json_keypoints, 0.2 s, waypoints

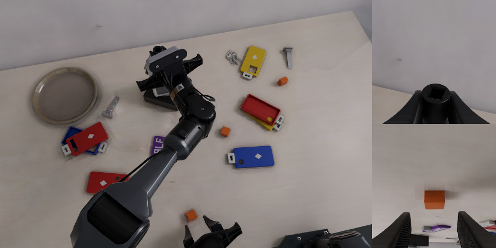R 129 -19 47, 63 15 -76, -24 97 0, 44. L 537 -10 210, 95 25 -18, 25 -97 2, 24. Camera 116 11 764, 37 -8 -92, -21 -98 0
{"right": {"points": [53.7, -37.2, 138.9, 136.8, -50.0, 47.5, 121.5, 12.1, 47.3]}, "left": {"points": [423.1, -39.5, 231.8, 543.0, -31.2, 210.9, 531.9, 11.3, 210.1]}}

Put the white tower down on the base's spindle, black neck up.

{"right": {"points": [53.6, -37.2, 138.6, 136.9, -50.5, 47.3, 121.4, 12.6, 47.1]}, "left": {"points": [423.1, -41.7, 231.7, 540.6, -24.7, 211.5, 536.0, -5.2, 211.3]}}
